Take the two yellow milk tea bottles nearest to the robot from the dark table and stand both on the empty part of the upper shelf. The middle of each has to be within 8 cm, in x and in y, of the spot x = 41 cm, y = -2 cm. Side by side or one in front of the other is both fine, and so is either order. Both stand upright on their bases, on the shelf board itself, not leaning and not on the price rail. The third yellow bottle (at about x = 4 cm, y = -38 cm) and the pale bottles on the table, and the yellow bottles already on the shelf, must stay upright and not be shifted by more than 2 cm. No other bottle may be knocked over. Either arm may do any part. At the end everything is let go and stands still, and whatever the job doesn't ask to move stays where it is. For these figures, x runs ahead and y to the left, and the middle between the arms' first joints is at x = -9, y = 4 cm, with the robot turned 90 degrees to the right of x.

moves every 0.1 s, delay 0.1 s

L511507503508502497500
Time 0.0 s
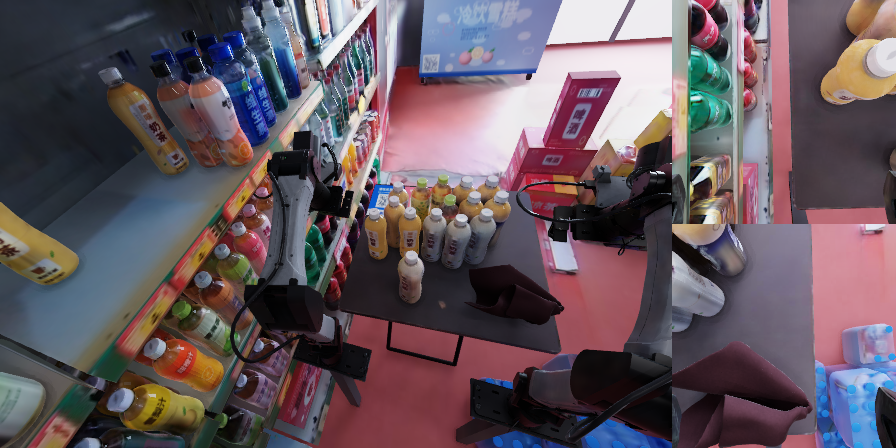C547 R605625339511588546597501474098 L475627377513589543596500472098

L523514506516504495500
L532518508523505492500
L535509514530505490500
L533504520534503487500
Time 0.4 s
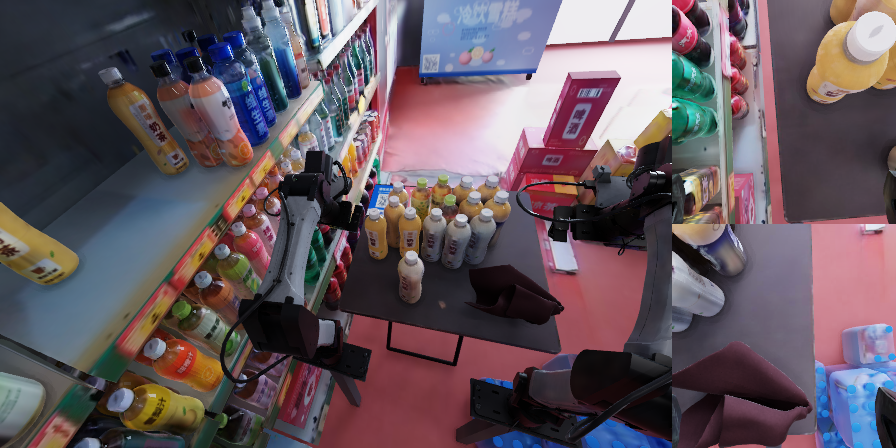C547 R605625339511588546597501474098 L481637374518586548594500465098

L531502523534502487500
L523494522528501489500
L520489522526500489500
L517487520524500490500
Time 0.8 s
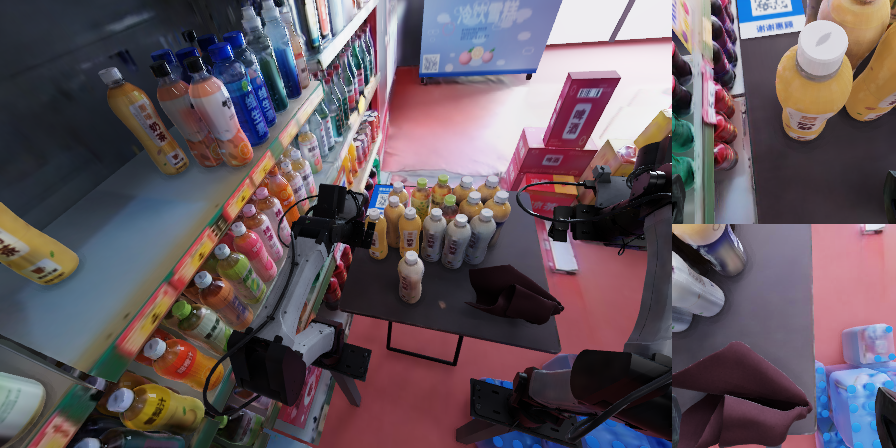C547 R605625339511588546597501474098 L490645375528572564592500460098

L515492514521500491500
L513491511519500491500
L511488511517500492500
L508485511514499493500
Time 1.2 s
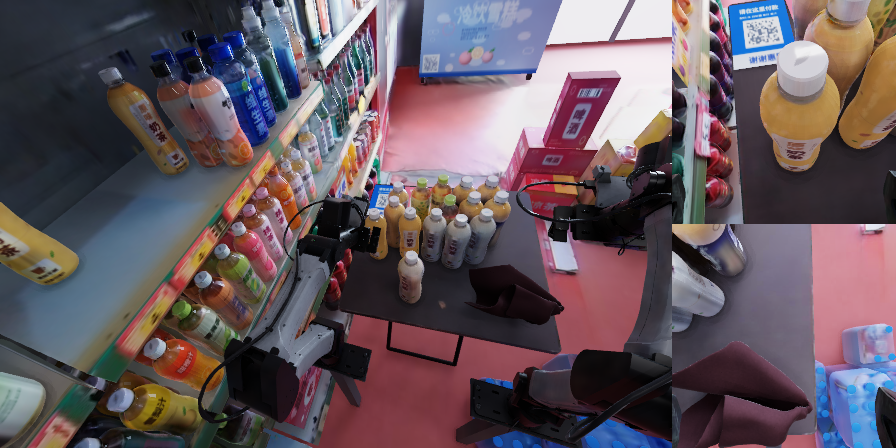C547 R605625339511588546597501474098 L494649376533561572591500458098

L507485510513499494500
L507487508512499494500
L507491505512500494500
L507492505511500494500
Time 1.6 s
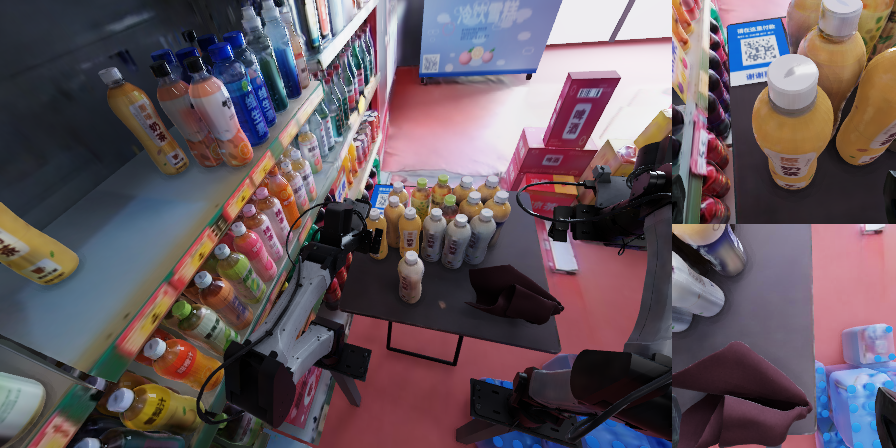C547 R605625339511588546597501474098 L496650377536555576590500457098

L505490506511499495500
L504487506510499495500
L503485506508499496500
L502485506507499496500
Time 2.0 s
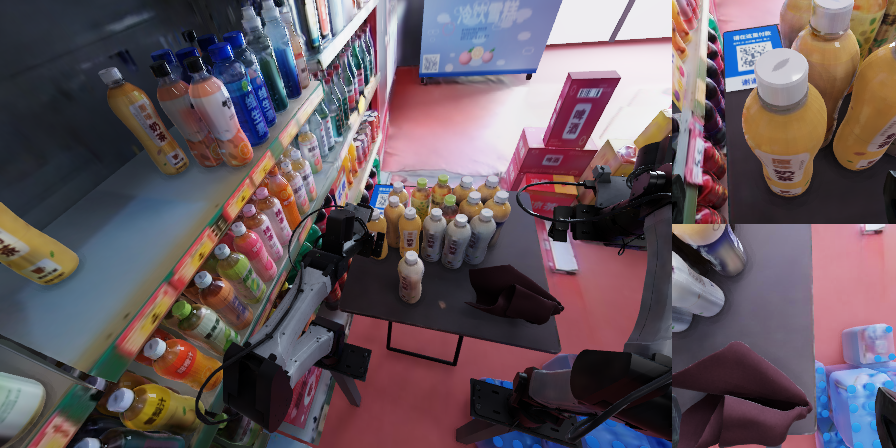C547 R605625339511588546597501474098 L497651377537551578590500456098

L501486505506499497500
L501487505506499497500
L501489504505499497500
L501492502504499498500
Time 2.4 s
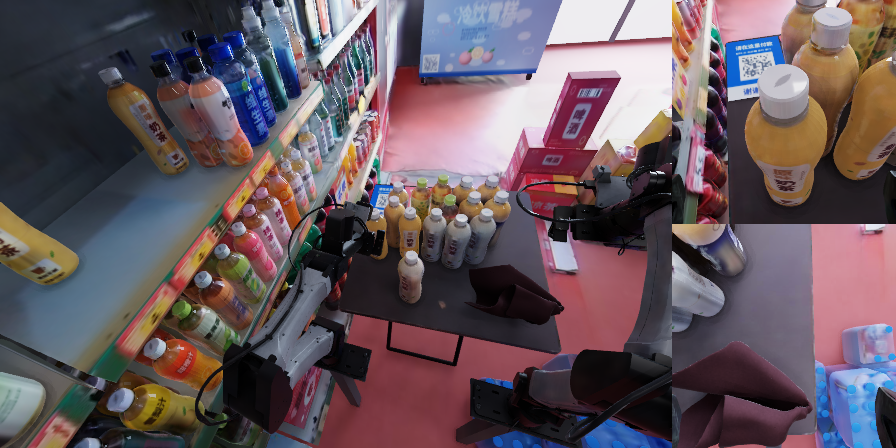C547 R605625339511588546597501474098 L498649378538547580590500457098

L500496501
hold
L499502500
L499503499
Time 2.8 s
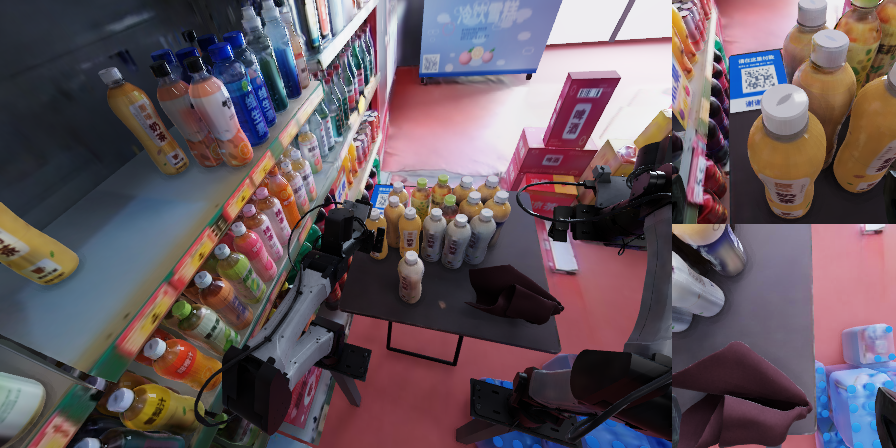C547 R605625339511588546597501474098 L498647379538544581591500457098

L500502499
L500502500
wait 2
L503514504504500498500
L506528509509500496500
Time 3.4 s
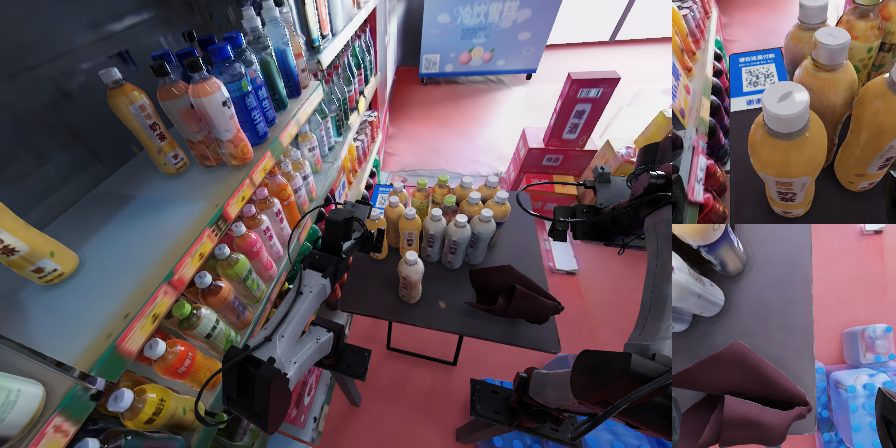C547 R605625339511588546597501474098 L498648379538544581591500458098

L509538513512501494500
L511531518516500492500
L514516524521500489500
L516508527524500488500
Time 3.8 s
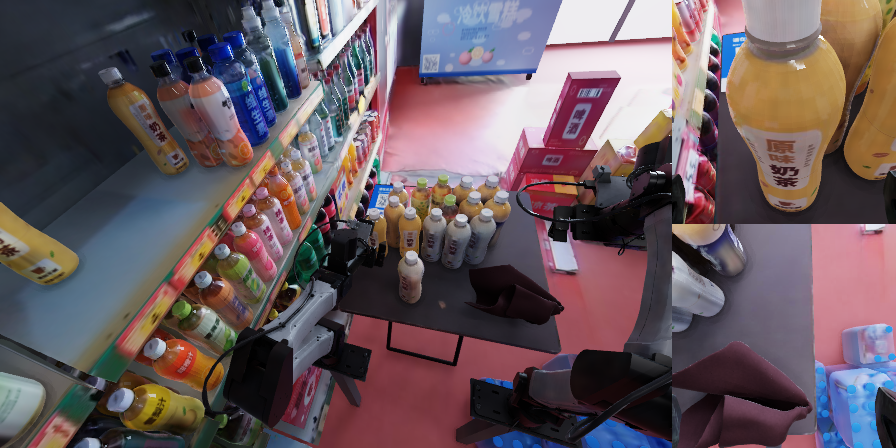C547 R605625339511588546597501474098 L499667380539541583591500458098

L516501529525500488500
L516487530525500488495
L515474530525500488495
L514465526524500489500
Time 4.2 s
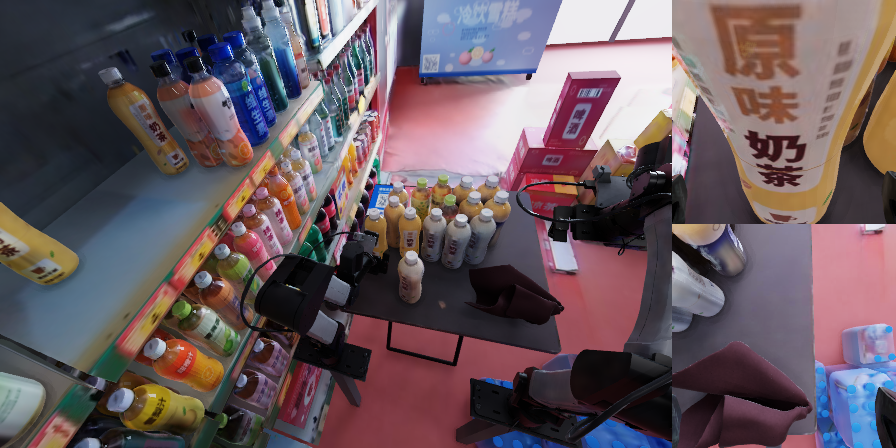C547 R605625339511588546597501474098 L502682386540535585591500458095

L511468521519500491500
L509470516515500493495
L507476513511500495495
L505483509507500497460
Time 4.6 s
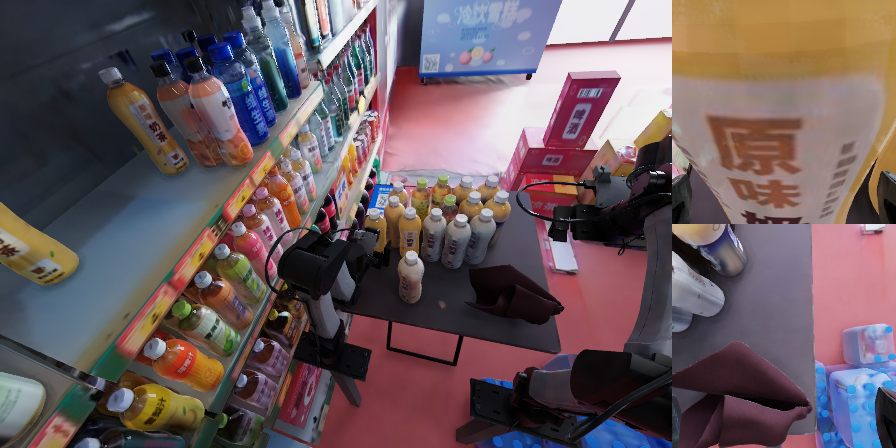C547 R605625339511588546597501474098 L505677391541520589591500458090

L504490507504501498460
L504494506502501499469
L503495506502500499482
L504494505502500499482
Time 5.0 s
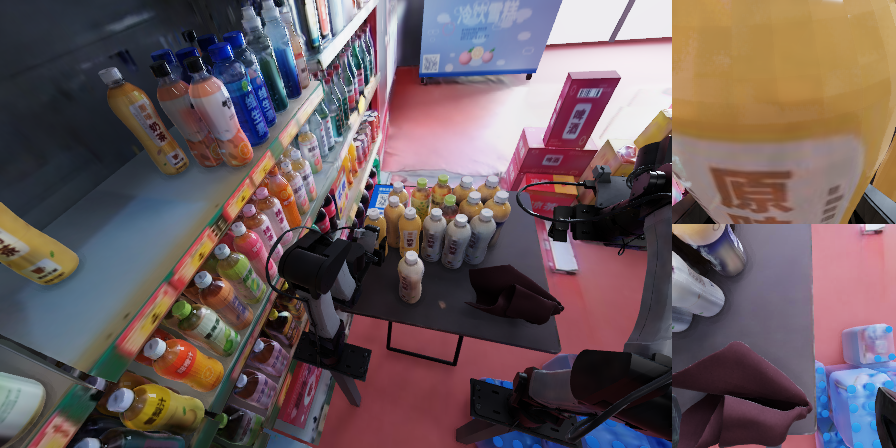C547 R605625339511588546597501474098 L505675392542517589591500458058

L503494505502500499482
L502484503
L500473500
L497456494
